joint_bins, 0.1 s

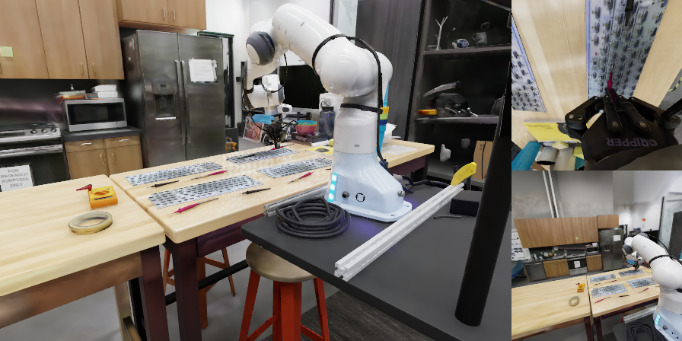R joints 6 57 -42 -90 38 135 47, 613 -348 37, -2 -14 -99, 100 -6 -1, 10. Camera -413 720 358, 71 -64 -29, -67 -74 -1

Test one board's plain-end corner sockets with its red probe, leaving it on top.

128 130 128 129 129 129 128 1
